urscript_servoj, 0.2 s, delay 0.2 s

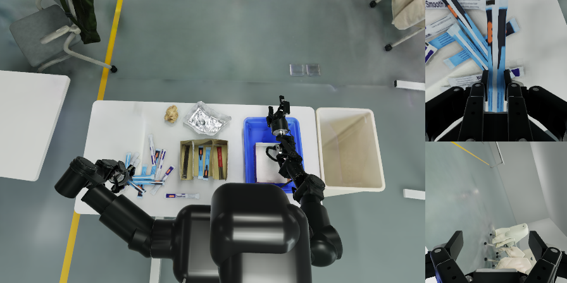R joints 42 -1 34 26 -9 1 30, 597 -214 208, 99 6 -14, 16 -35 92, 87. L joints -81 55 58 -89 -5 -7 14, 211 441 121, 0 0 -100, -84 54 0, 21. Camera 34 57 1351, 30 1 -95, 4 -100 0
servoj([0.7382, -0.0162, 0.6002, 0.4478, -0.1512, 0.0122, 0.5171]) # right
rq_move(0) # right
servoj([-1.4070, 0.9547, 1.0057, -1.5574, -0.0871, -0.1228, 0.2473]) # left
rq_move(194) # left

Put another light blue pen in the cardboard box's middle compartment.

servoj([-1.4111, 0.9547, 1.0067, -1.5624, -0.0873, -0.1218, 0.2506]) # left
rq_move(255) # left
